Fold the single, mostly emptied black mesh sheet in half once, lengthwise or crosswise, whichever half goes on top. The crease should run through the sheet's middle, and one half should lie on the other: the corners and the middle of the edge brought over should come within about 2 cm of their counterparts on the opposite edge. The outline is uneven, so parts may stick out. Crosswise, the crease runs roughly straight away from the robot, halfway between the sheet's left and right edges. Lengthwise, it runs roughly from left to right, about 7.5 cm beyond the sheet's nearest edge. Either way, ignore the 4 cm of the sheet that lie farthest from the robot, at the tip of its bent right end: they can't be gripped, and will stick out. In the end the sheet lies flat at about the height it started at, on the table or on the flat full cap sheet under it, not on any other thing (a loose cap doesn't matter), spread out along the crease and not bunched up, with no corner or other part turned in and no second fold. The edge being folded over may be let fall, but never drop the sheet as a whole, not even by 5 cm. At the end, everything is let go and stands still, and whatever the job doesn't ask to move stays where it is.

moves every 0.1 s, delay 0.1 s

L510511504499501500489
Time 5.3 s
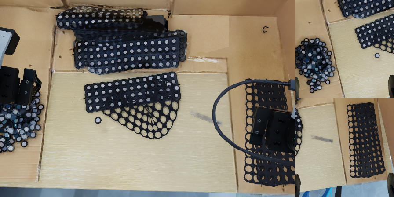C568 R567635293507588548599500485098 L433637316509589545598499481098

L519522508498502501489
L519522509499502501493
L520522513500501501484
L521521517502500500484
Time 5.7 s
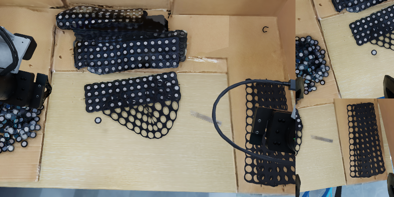C568 R567635293507588548599500485098 L439645316511591540597499477080

L525527519501501500491
L527531520500501500484
L526532521501501501484
L526532521501501501491
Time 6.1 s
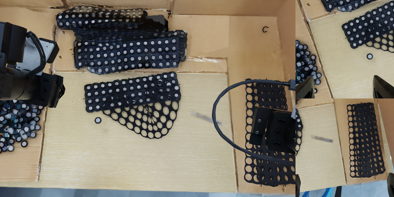C568 R567635293507588548599500485098 L447655320511592537596499473057

L526532521501501501484
L526532521501501500484
L526533521501501500492
L526534519501501500495
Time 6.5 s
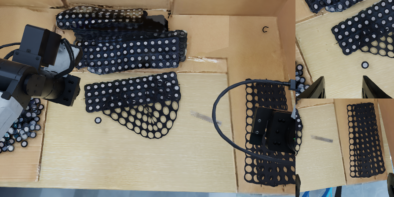C568 R567635293507588548599500485098 L456666324511594533595500469041

L526534519501501500495
L524533518501501500500
L518523515
L515519513502500500500
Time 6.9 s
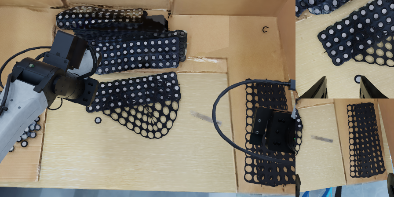C568 R567635293507588548599500485098 L463677327511594531594500466037

L513516512
L512518510501500500500
L510519508
L509516506500500501500
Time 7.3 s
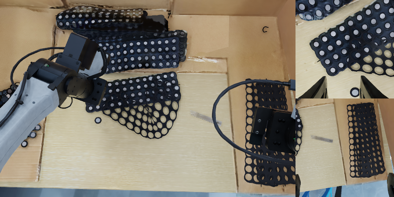C568 R567635293507588548599500485098 L467682330512594531594500466037

L508512505
L507511504500500500500
L506511504
L505512504
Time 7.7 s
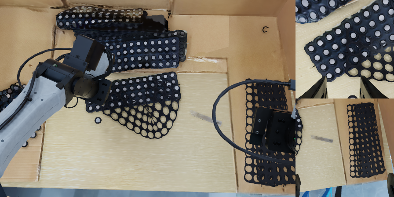C568 R567635293507588548599500485098 L468684331512594532594500465037

L506513503499500501500
L505510502
L504507501
L502505501
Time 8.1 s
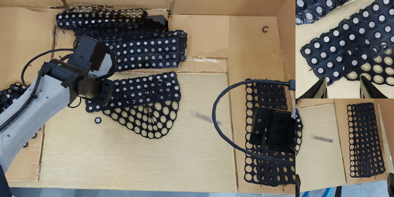C568 R567635293507588548599500485098 L470687331512594531593500464037

L501504501
L501504501
L501504501
L501504500
L501504500
L501504500
L501504500
L501504500
L501504500
L501504500
L504518504
L506532508
L505530507
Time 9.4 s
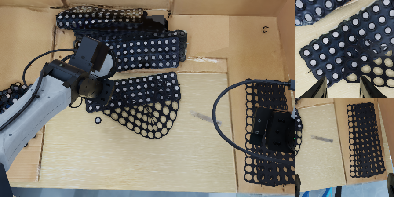C568 R567635293507588548599500485098 L470690332511595531594500465037

L506532510
L508530514503499499500
L507523513503499498500
L505522508
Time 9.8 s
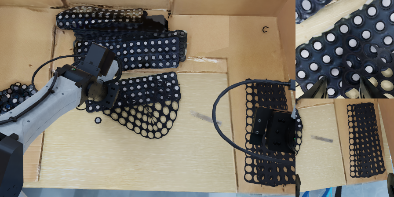C568 R567635293507588548599500485098 L472701334510595529594501465037

L503517506
L503517505
L502520503
L502516503
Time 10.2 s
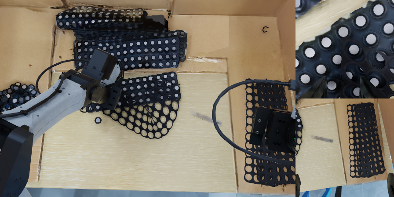C568 R567635293507588548599500485098 L472707335511595530594500465037

L502509503
L502508503501500500464
L501508502500500500464
L497508503500499501485
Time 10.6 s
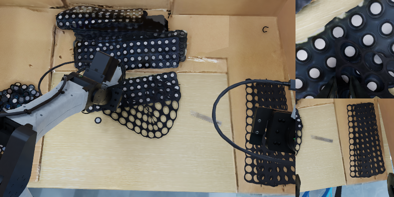C568 R567635293507588548599500485098 L473707335511594531594501465009

L499508501499500500493
L499508501499500500493
L499508501499500500493
L507501503
L514494505
L514487505
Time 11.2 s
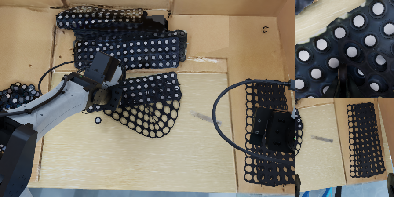C568 R567635293507588548599500485098 L473707335510595530594501465009

L513480504
L511468500
L510456498
L508461498
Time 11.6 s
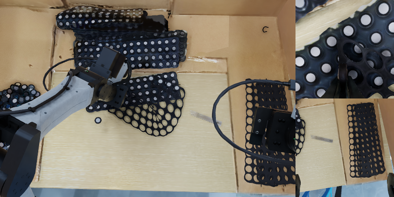C568 R567635293507588548599500485098 L477703336510595529594501465009

L504469498
L499479496
L499483497
L500482500
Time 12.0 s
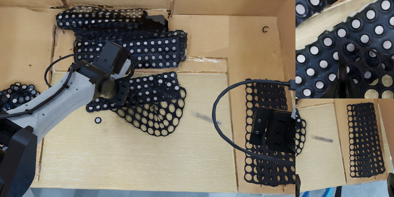C568 R567635293507588548599500485098 L478700336510595528594500465009

L501482501503499499493
L501481501503499499493
L501481502503499499493
L501481502503500499493
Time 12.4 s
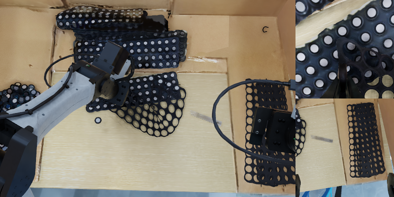C568 R567635293507588548599500485098 L478700335510596528594500465009

L502481502504500498493
L502481502504500498493
L502481502504500498493
L502481502504500498493
L511464494504500500493
L519450484504500502493
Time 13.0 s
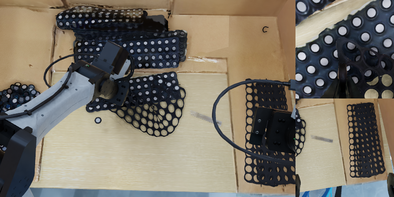C568 R567635293507588548599500485098 L478697335510595529594501466009

L532448479504500505493
L537454477503499507493
L535472478501497509493
L530487480500495511493
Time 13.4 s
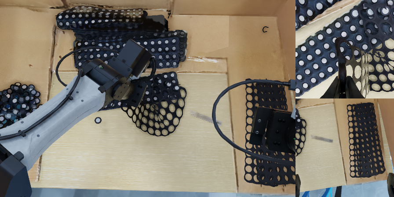C568 R567635293507588548599500485098 L494679329510593536592505461009

L522501484499494512493
L522515485498494513493
L523520486499495512493
L524519489500496511493
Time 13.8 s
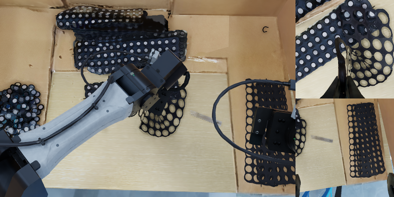C568 R567635293507588548599500485098 L505679323503593537592512463008

L524524491501496510493
L522526494502496510493
L519528496502496510493
L511522498501496508493
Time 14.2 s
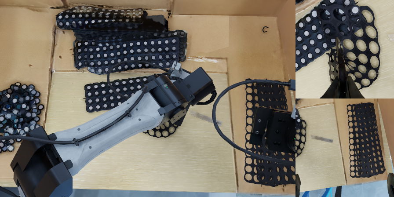C568 R567635293507588548599500485098 L515685320496592538591519463008

L506520500501497507493
L503518501501497506493
L504519501501498506493
L505520500501498506493
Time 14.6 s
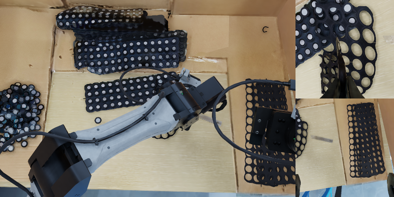C568 R567635293507588548599500485098 L518689319493592539591522465008

L504519500500499505493
L504516501501499504493
L503515502501499504493
L504515502501499504493
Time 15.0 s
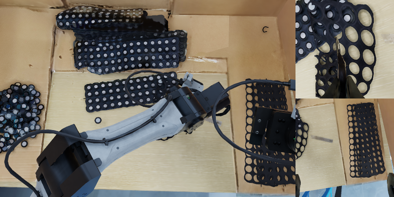C568 R567635293507588548599500485098 L519692318491592539591524466008

L505516502501499504493
L504514503501499504493
L502511503501499503493
L500509503501499503493
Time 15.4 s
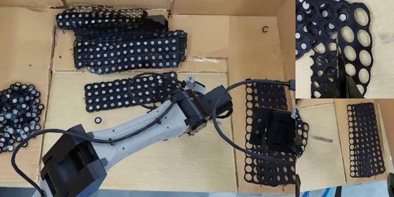C568 R567635293507588548599500485098 L521694318490591539591524466008

L499508503501499503493
L499508503501499503493
L499508503501499503493
L499508503500500503493
L499508503500500503493
L499508502500500503493
L499508502500500503493
L499508503500500503493
L499508502500500503493
L499508502500500503493
L499508503500500503493
L499508503500500503533
L499508502500500503533
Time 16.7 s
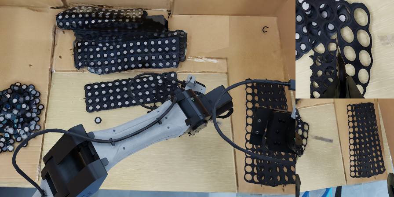C568 R567635293507588548599500485098 L521694318490591539591524466017

L499508502500500503524
L499508503500500503500
L498508502500500504500
L498508502500500504500
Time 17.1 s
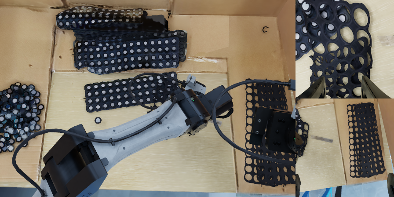C568 R567635293507588548599500485098 L521694318491591539591524466040

L490494501500500499518
L481480499500500495518
L471461496500500490533
L466442496500501484524
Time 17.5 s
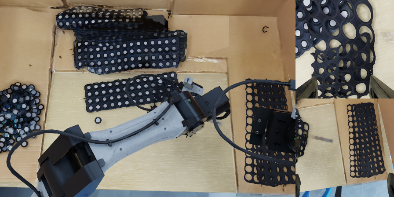C568 R567635293507588548599500485098 L516692316492592538592522466069

L466433498501501480530
L466438496500502480518
L479465495498503488509
L492490495497504495500
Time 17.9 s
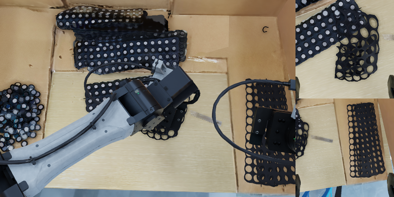C568 R567635293507588548599500485098 L505668317512590543595502469098

L500508496496504501500
L501513496496504502500
L500512497497503503500
L500512498497502503500
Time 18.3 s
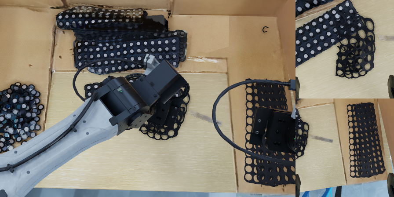C568 R567635293507588548599500485098 L505667316515590541594500467098

L500510499497502502500
L500510499497502502500
L500510499497502502500
L500510499498502503500
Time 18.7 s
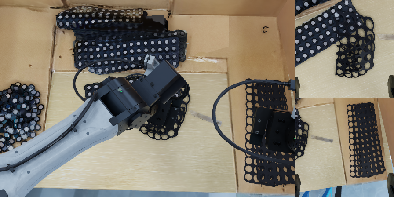C568 R567635293507588548599500485098 L505667316515590541594499467098

L500510499498502503500
L500510499498501503500
L499510500498501503500
L499510500498501503500
L499510500498501503500
L499510500498501503500
L499510500498501503500
L500510500498501502500
L499509499498501502500
L499506499
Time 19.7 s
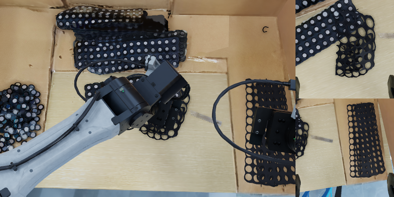C568 R567635293507588548599500485098 L505669316514591540594501466098

L500503499
L500503499
L501503499
L500503499
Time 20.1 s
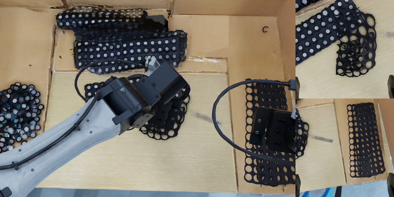C568 R567635293507588548599500485098 L505669316514591540594501466098

L500503499
L500503499
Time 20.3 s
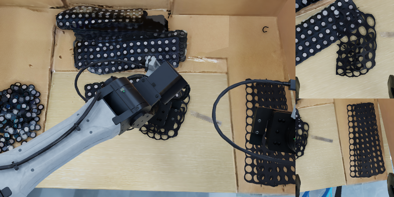C568 R567635293507588548599500485098 L505669316514591540594501466098

done
